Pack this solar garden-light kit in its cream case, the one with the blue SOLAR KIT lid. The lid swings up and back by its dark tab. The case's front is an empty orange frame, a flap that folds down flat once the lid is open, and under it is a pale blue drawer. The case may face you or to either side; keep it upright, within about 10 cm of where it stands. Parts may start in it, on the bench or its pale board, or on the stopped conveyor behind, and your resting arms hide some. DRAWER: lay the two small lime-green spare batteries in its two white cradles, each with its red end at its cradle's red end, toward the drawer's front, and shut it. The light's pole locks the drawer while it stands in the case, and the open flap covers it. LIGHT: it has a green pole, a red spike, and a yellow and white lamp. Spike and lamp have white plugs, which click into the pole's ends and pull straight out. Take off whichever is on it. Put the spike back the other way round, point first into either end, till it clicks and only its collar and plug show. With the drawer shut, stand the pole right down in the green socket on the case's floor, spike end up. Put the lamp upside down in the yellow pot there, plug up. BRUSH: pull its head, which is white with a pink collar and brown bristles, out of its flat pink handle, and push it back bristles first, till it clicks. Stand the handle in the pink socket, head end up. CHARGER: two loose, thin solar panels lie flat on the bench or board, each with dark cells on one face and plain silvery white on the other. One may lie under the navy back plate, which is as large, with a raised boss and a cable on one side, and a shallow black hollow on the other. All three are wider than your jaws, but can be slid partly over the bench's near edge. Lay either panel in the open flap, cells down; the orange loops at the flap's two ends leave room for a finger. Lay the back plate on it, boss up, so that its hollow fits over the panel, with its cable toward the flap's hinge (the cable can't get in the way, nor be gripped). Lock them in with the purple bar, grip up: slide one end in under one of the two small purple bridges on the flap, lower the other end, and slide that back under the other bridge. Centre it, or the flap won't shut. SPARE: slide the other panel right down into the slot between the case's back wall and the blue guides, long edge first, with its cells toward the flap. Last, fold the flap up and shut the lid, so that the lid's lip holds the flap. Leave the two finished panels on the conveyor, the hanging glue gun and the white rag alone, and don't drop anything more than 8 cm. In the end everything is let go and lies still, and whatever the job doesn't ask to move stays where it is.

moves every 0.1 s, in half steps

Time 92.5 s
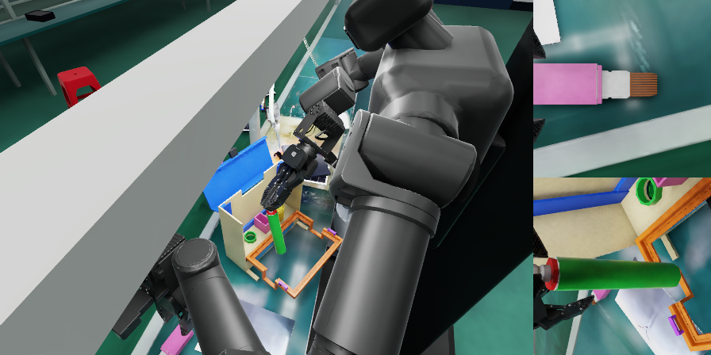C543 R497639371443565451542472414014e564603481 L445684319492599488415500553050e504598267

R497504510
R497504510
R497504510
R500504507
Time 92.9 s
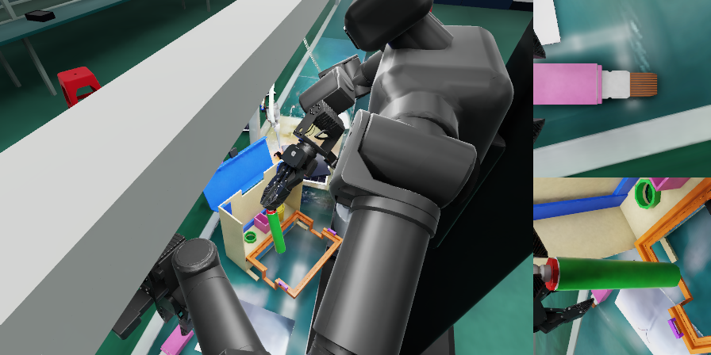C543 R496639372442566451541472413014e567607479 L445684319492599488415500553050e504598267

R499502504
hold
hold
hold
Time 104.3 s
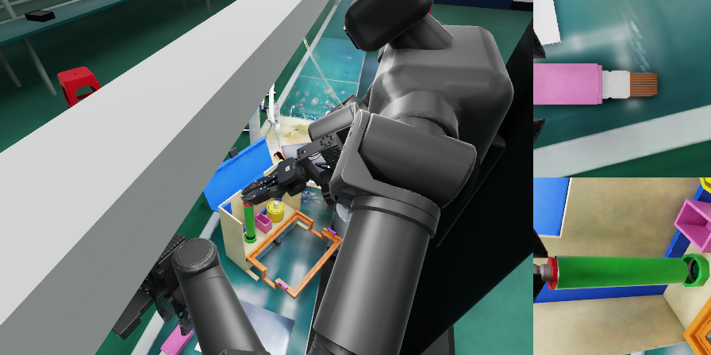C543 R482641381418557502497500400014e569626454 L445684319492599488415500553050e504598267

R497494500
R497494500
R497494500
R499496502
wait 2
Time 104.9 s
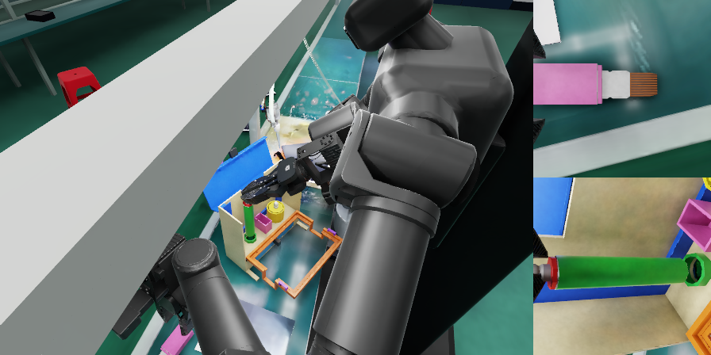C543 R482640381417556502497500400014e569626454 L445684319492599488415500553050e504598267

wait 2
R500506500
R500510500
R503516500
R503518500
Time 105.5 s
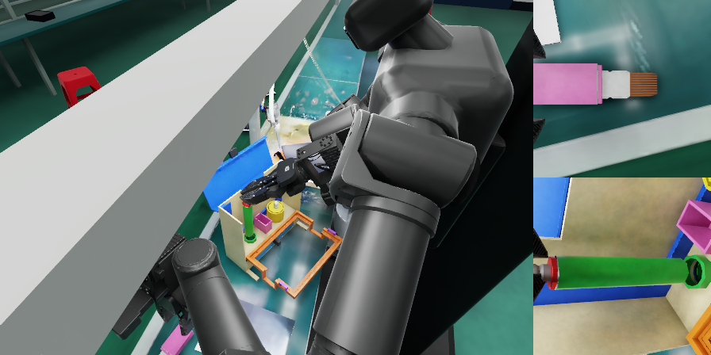C543 R481642382417555503497500400014e570626454 L445684319492599488415500553050e504598267

R503518500500500500490
R504518498e520506497
R506518499e518506496
R504516498
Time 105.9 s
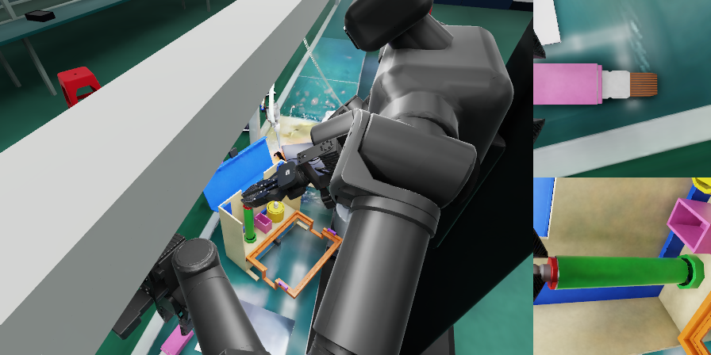C543 R482644382417555503497500400014e573627454 L445684319492599488415500553050e504598267

R501512498
R503512500
R503514500
R504520498
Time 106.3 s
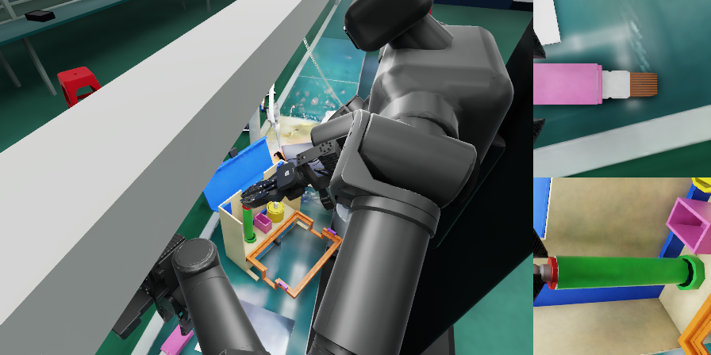C543 R481645382416554503496499400014e573627454 L445684319492599488415500553050e504598267

R504522498
R500500500500500500490
R500500500
hold
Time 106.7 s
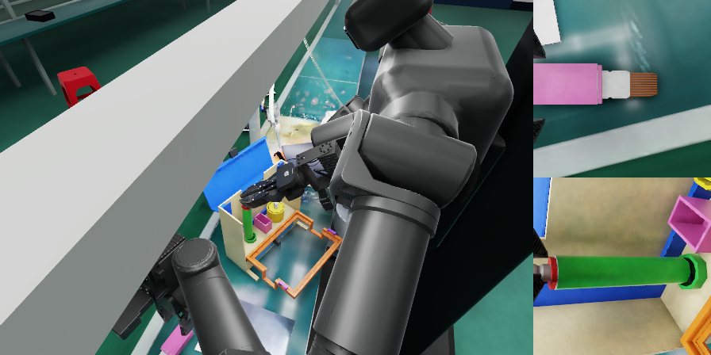C543 R481645382416554503496499400014e573627454 L445684319492599488415500553050e504598267

hold
hold
R500486500
R500468500
R498470499
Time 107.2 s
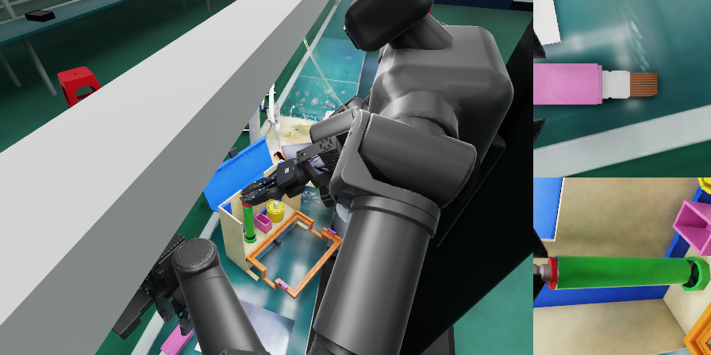C543 R481643382416555503496500400014e572627453 L445684319492599488415500553050e504598267

R497486498
hold
hold
R499502492504494498490
R499506484508490496490
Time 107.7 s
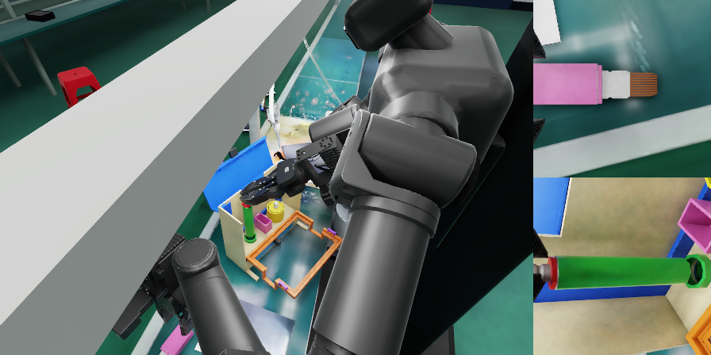C543 R481642381417555502499501400014e570626453 L445684319492599488415500553050e504598267

R495502489507494497490
R496502492507494497490
R498506489508492496490
R495504489510494497490
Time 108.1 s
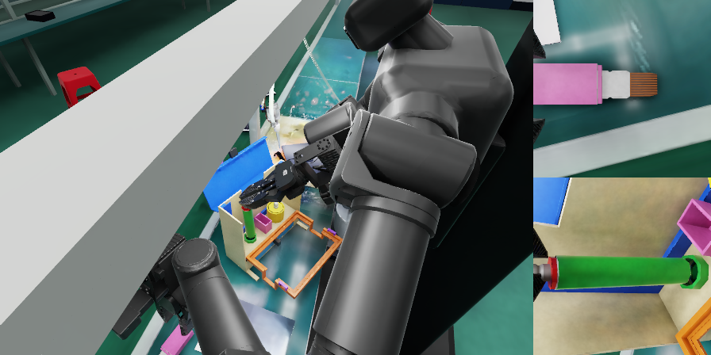C543 R481643379418557501504507400014e566626452 L445684319492599488415500553050e504598267

R496506492506496499490
R497508490504496498490
R499508494
hold
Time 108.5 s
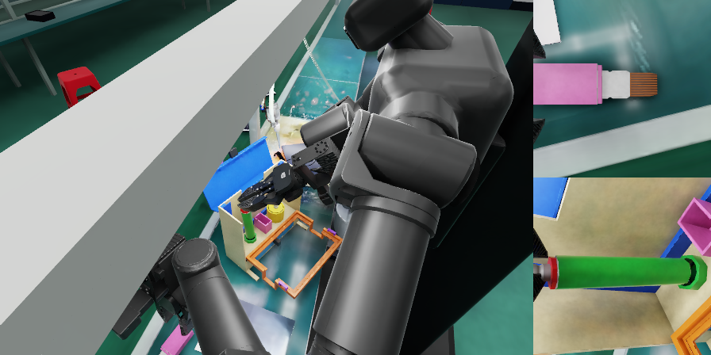C543 R480644378419558501506510401014e564626450 L445684319492599488415500553050e504598267

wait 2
R502502501
R502504501
R503506502
R503506502
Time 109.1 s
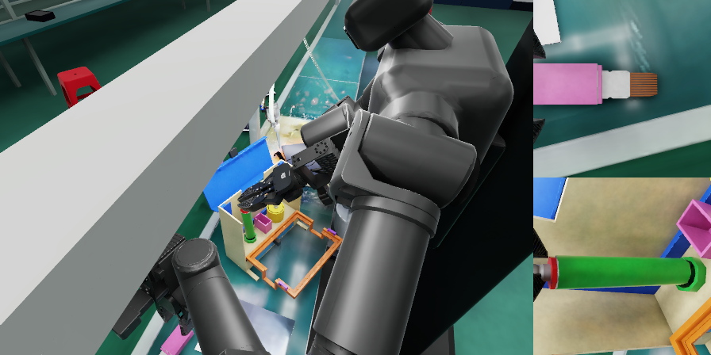C543 R480644378419558501506510401014e565626451 L445684319492599488415500553050e504598267

R503506500
R501504498
R501506498
R503506500
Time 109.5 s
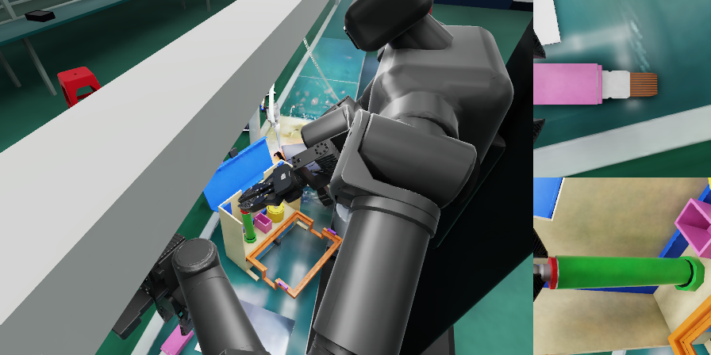C543 R480645378419558501506510401014e565626451 L445684319492599488415500553050e504598267

R503506500
R502504501
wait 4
R500502497
R501502496500498500490
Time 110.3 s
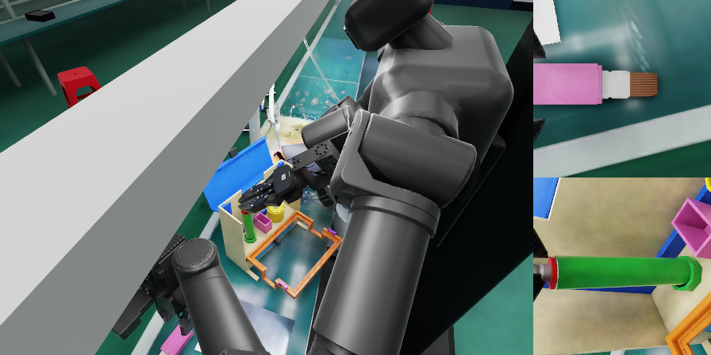C543 R480645378419558500506510401014e565626451 L445684319492599488415500553050e504598267

R499504494
R499504494
R500502500499502502490
R500500503498502503490
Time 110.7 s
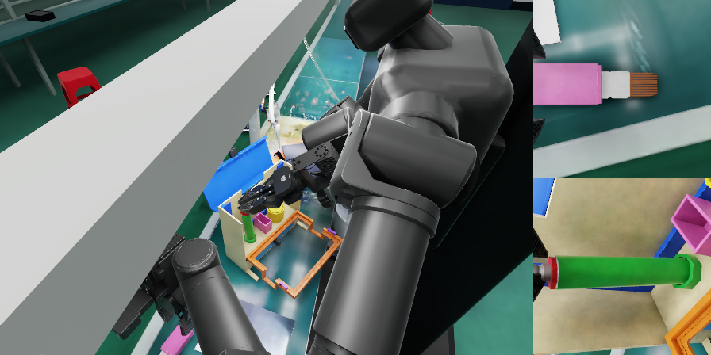C543 R480646378418558500506509401014e566626451 L445684319492599488415500553050e504598267

R505502503496502502490
R504502505495502504490
R504502505495502504490
R505502506496502502490
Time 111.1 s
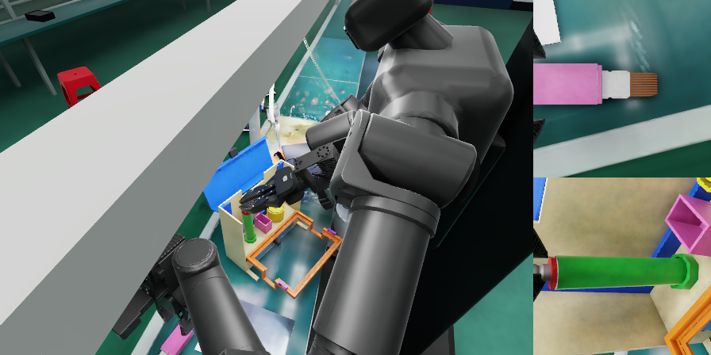C543 R481647379417556500504506400014e569626453 L445684319492599488415500553050e504598267

R504500505494502501490
R504500505
R503504507495502504490
R501506508494504505490
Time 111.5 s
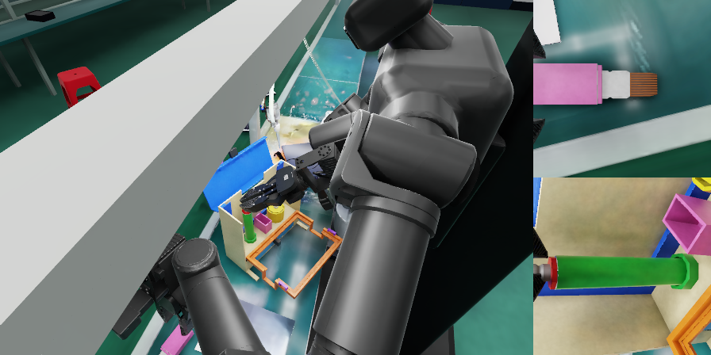C543 R481647380416554499503503400014e571626455 L445684319492599488415500553050e504598267

R507508505
R507506505496504502490
R504508505493504503490
R505510503
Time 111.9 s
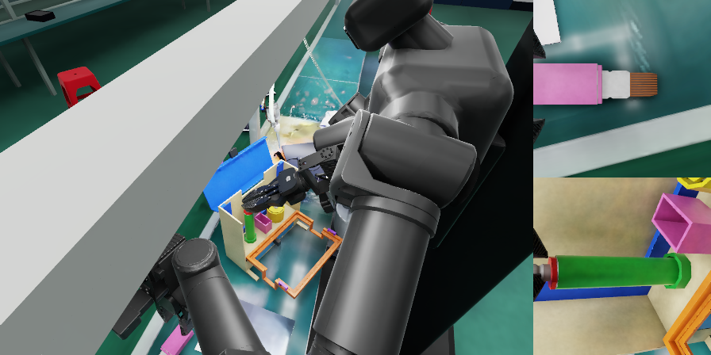C543 R482649381415553500500500400014e575626457 L445684319492599488415500553050e504598267

R503504502
hold
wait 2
R500504500500502500490
R500510500500506500490
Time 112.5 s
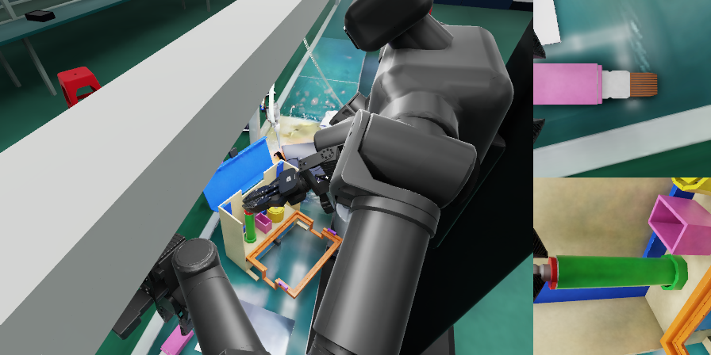C543 R482650382415553501499499400014e576626457 L445684319492599488415500553050e504598267

R500512500
R501512498500504500490
R500514500
R501512498500504500490
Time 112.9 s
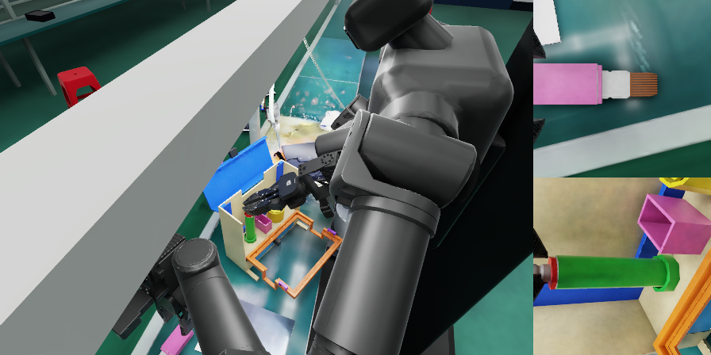C543 R482652382415553503496500400014e577626455 L445684319492599488415500553050e504598267

R501512498
R500512497500506500490
R498512499
R501512498498504499490
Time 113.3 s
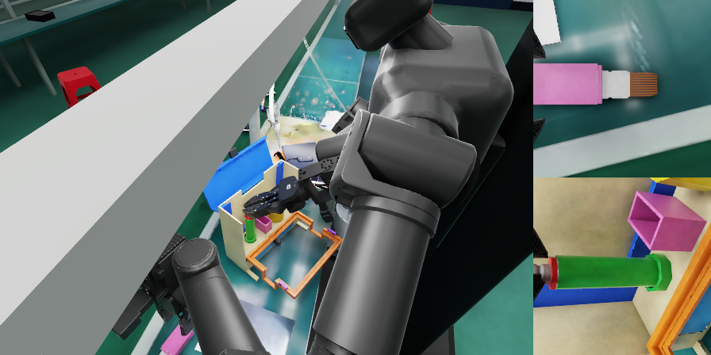C543 R482655382415553506493500400014e578627453 L445684319492599488415500553050e504598267

R500512500500504500490
R501510498
R501512498500504500490
R498514499499506502490
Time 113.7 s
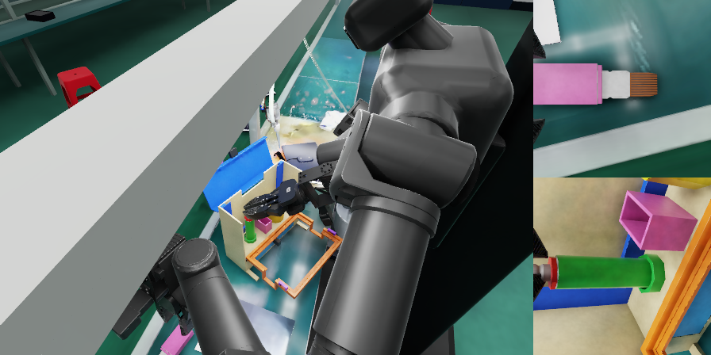C543 R482657382415552508490499401014e579628452 L445684319492599488415500553050e504598267

R501512498
R501506498
hold
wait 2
R498500499500500500514 L499524492
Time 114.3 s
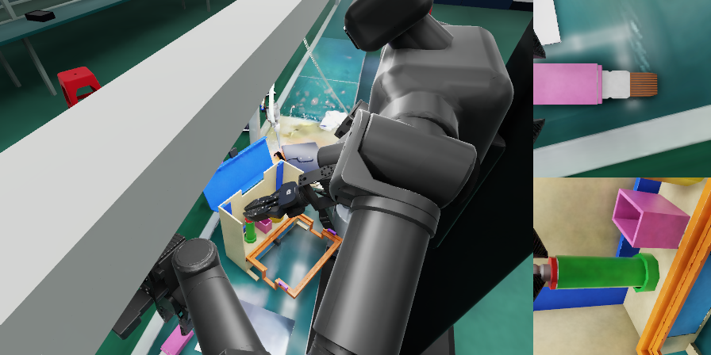C543 R482658382415552509489499401014e579628452 L444684319492599488415499553050e504598267

R498500499500500500509 L499542487
R500500500500500500506 L506542485
R500488503 L504530491
R499476504 L501522496
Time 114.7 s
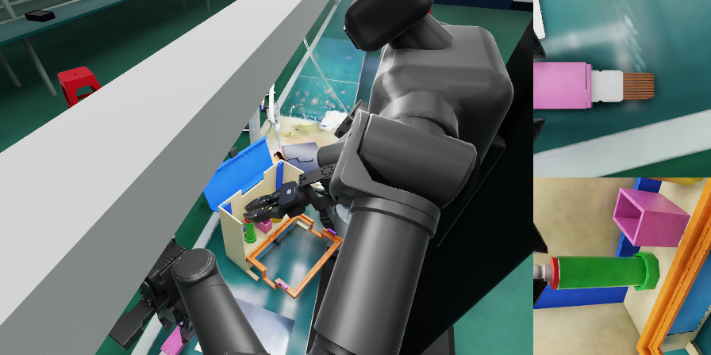C543 R482657382415553509489499401021e579628452 L444691318492599488415499553050e505600268

R498470506 L502520497e490496503
R498476506 L500516497e489492502
R499480504 L497510493
R498482506 L498508496
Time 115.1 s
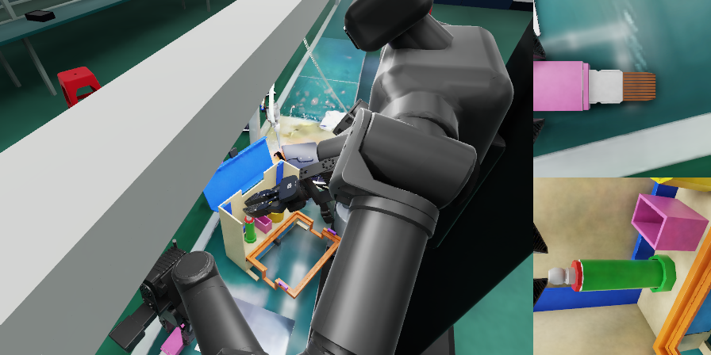C543 R482653382415552509489499401021e578628452 L444693317492599488415499553050e504599269

R498482506 L500510497
R498484506 L501510498
R499486504 L501510498
R499492504 L500506497
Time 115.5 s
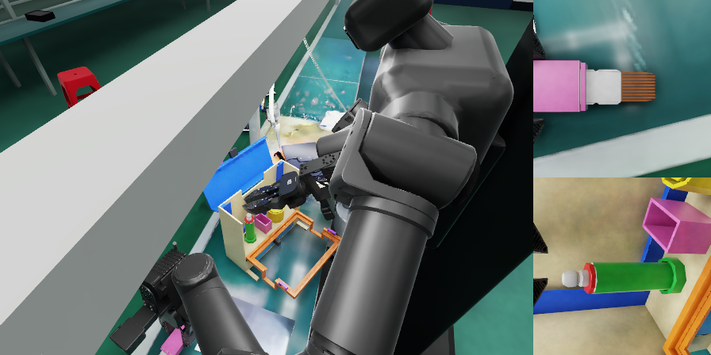C543 R482650383415552509489499401021e578628452 L444695317492599488415499553050e504600269

R499496502
hold
hold
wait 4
L500500500500498500478
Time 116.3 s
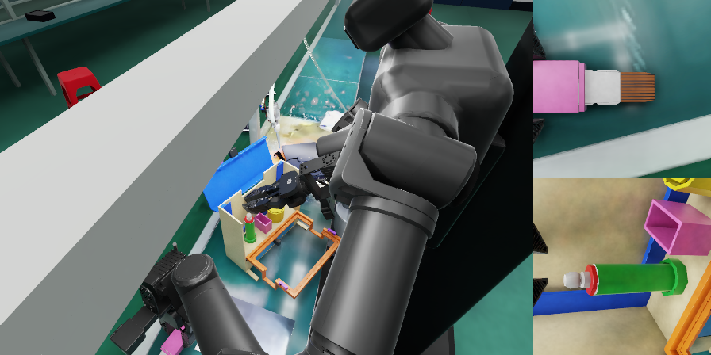C543 R482650383415552509489499401021e578628452 L444695317492599488415500553048e504600269

L502500501500498500478
L502500501500498500483
L502500501500500500489
L502500501500500500489
L502500501500500500489
R519458508483488493500 L500470500
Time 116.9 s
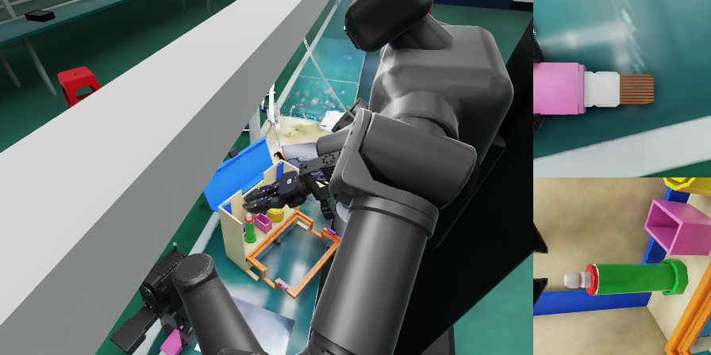C543 R484649383416554506491496400021e578627454 L445695317493599488415500552040e504599268

R536416515466476486500 L500438500
R529408525458484490515 L501426506500506510490
R524432522455492490515 L511434513500512517490
R527470514452504485511 L536450525498524528490
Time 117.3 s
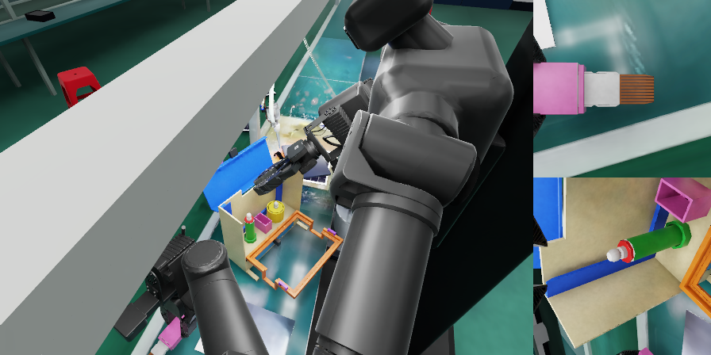C543 R490635384422559480501469405032e583620467 L446683318487598488417495555040e504593264

R524494512451512482500 L547458534495532541490
R529506501449514479500 L570468540495536541490
R528508502449514479500 L574472538497536539490
R529506501449514479500 L571472538497536539490
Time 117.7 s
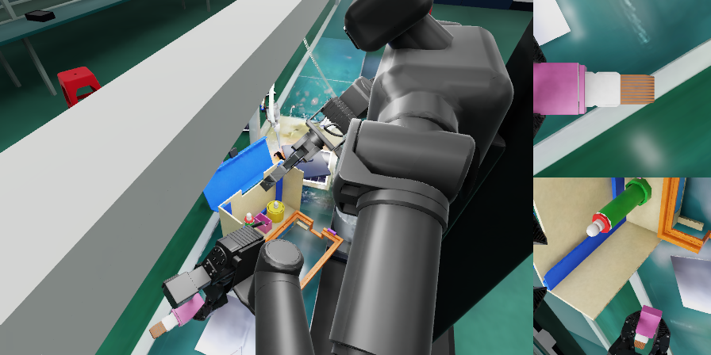C543 R495633384428558462485433427035e598614472 L455672326448585494442470576040e511590259

R529508504449514479500 L572474537495536538490
R529506501448514480500 L573474535495536538490
R530510502449514479500 L570474533495534538490
R529510501450514477500 L568476531494534540490
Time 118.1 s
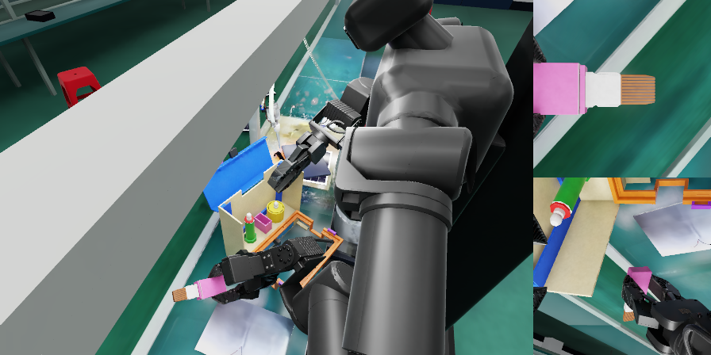C543 R501632383432550446469414460035e610608475 L468664335424564509476459588040e519593257

R528512502450514477500 L566476532495534541490
R528510502449514479500 L563476532495534541490
R529512504449514479500 L561474531494534540490
R528512502452514478500 L559478534493534541490
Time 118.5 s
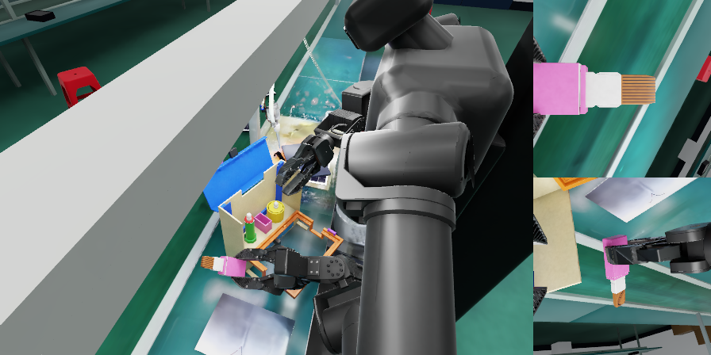C543 R506632382432536436454411499035e617601477 L480657343412538529513460591040e527597257

R528514502452512478500 L555480539494534543490
R529510501449512479500 L553486543496534544490
R528512502449514479500 L551488546496534544490
R529510501449514479500 L546494550494534543490
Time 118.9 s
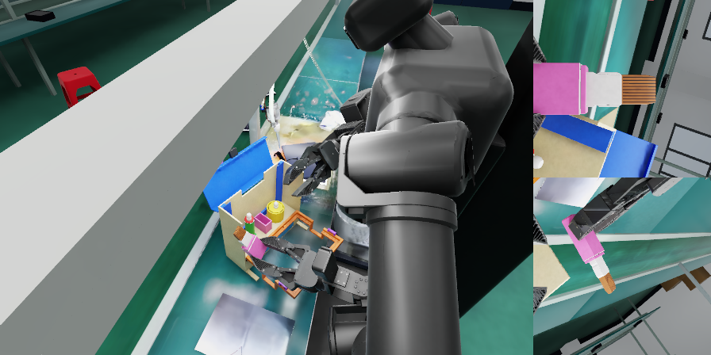C543 R511632382431520431443426536035e622597477 L492653353415510552547473584040e532602260

R529512501450512477500 L542494552495534545490
R527510500449512479500 L537498555496534547490
R526510499449514479500 L537502558496534547490
R520518489449514479500 L536502560496534547490
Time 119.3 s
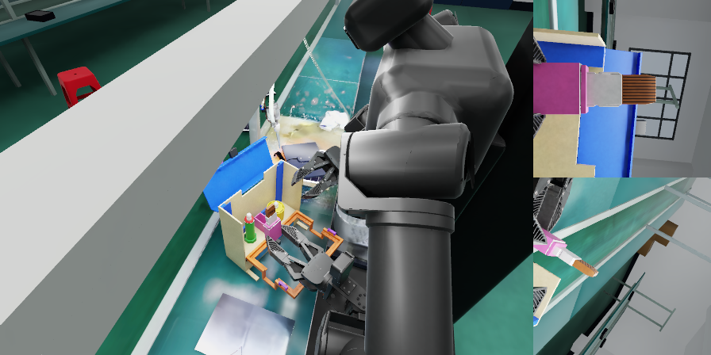C543 R515632382427506432439450562035e625598474 L500652364429488570571492570040e533609265

R514524480449512479500 L534502559495534545490
R502534470447514477500 L513502534498518528490e502518518
R493538461446514479500 L496500509500502507490e508508506
R495526472469508488500
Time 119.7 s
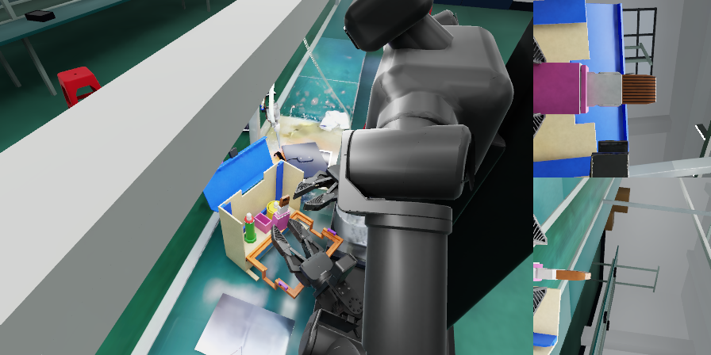C543 R516637376420491441442490580035e628609460 L505652371443477579580508560040e533613269

R500512490493502495500
hold
hold
R500504500
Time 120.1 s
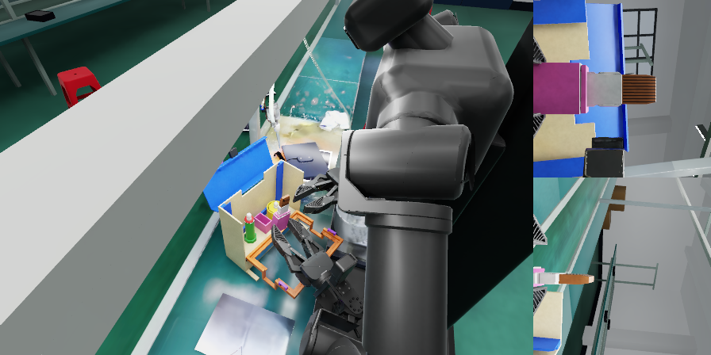C543 R515638375420491441442491581035e627610458 L505652371443477579580508560040e533613269

R500504500
hold
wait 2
R483496493498498499500
R468492487
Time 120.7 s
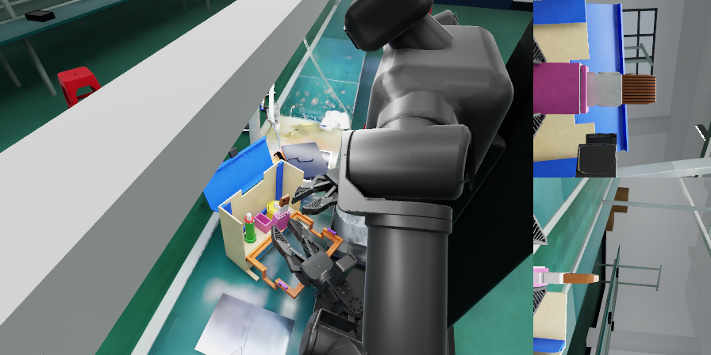C543 R514638375420492441441492580035e627611457 L505652371443477579580508560040e533613269

R471488489
R479490488
R479494485
R479492485
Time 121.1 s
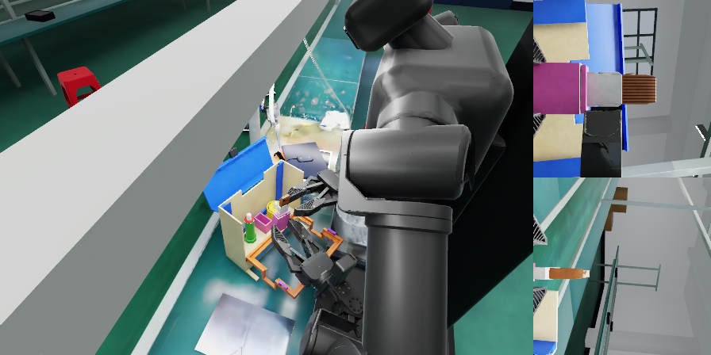C543 R509637373420492441441492580035e625614455 L505652371443477579580508560040e533613269

R487494491
R491496491
R490498490
R488496489
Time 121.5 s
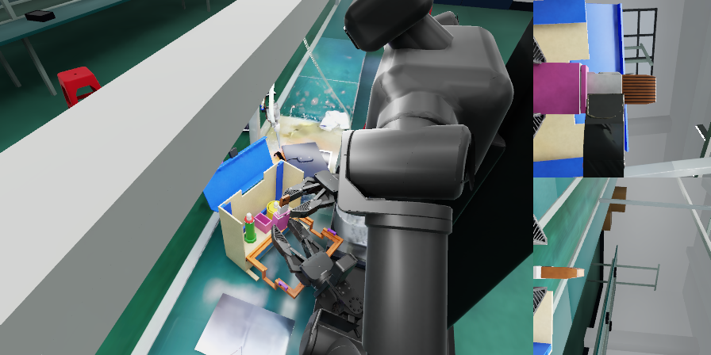C543 R507637371420492441441492581035e624616454 L505652371443477579580508560040e533613269

R488496489
R488498489
R491496491
R496498495
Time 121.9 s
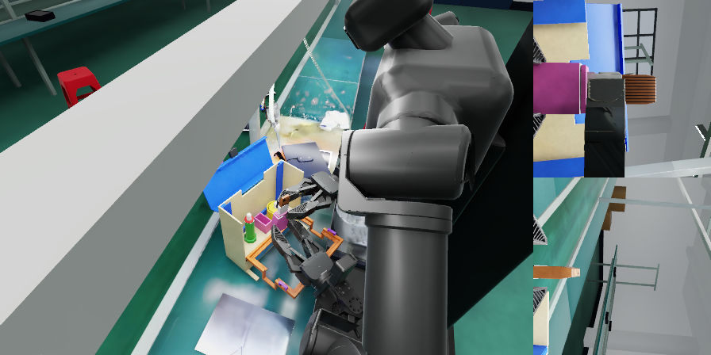C543 R505636370420491441441492581035e623617452 L505652371443477579580508560040e533613269

hold
hold
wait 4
R500500500498500499465
R500500500498500499465
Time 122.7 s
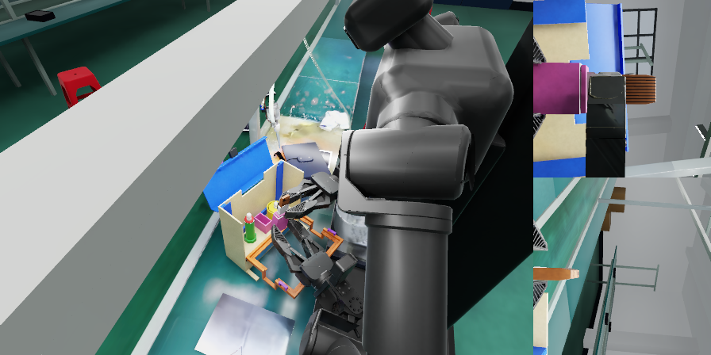C543 R505636369420491441441492580018e623617452 L505652371443477579580508560040e533613269

R500500500500500500475
R500500500500500500492
R500500500500500500491
R500500500500500500491
R502490501 L498510499
R502478501 L497518500
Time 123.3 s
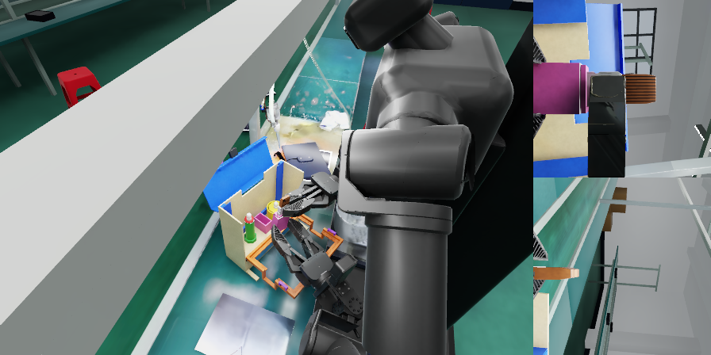C543 R505636369420492440441493580010e623617452 L505652371443477579580508559040e533613269

R504470501 L497522500
R503462500 L495524497
R503472500 L497518498
R502490501 L500508500
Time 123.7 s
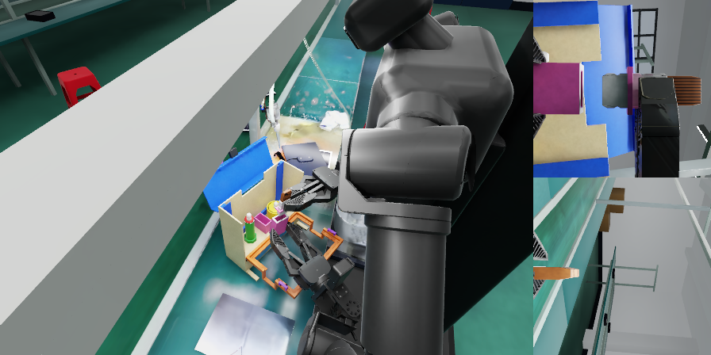C543 R505631369420491440441493580010e624615453 L504656371443477579580508560040e534615271

R500490503 L502508501
R500486503 L502510501
R502482501 L502512501
R502484501 L500510500
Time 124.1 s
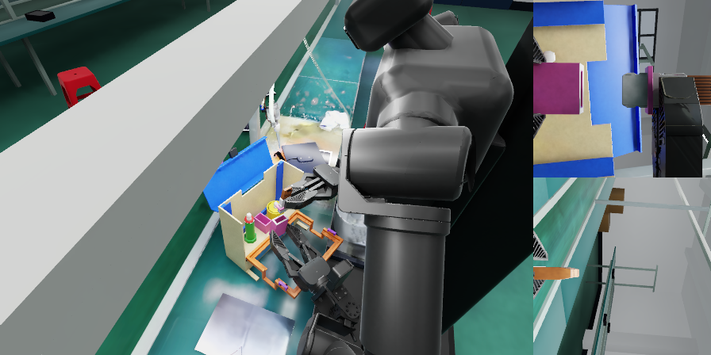C543 R505628369420491440441493580010e625615454 L504658371443477579580508560040e534616273

R500492503 L500506500
R500496503
hold
hold
R499482522518492513491 L487508494484498484490
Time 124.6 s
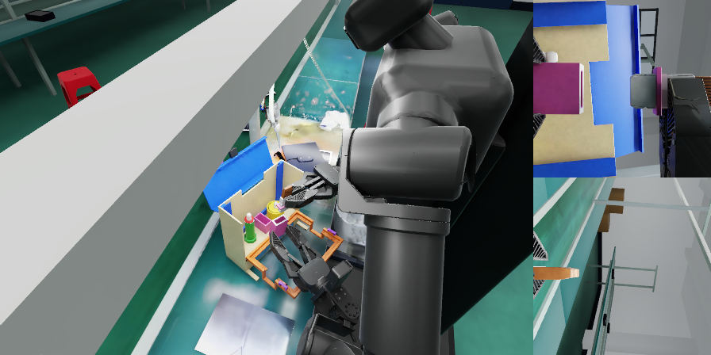C543 R506627369421492439440490579010e624614456 L503659371442481579580508560040e533615271

R497468542536486525491 L472516488470494469490
R493460554545484534491 L488512482465494463490
R496458551545482534491 L505508486465496463490
R496458551545482534491 L531498490470504459490
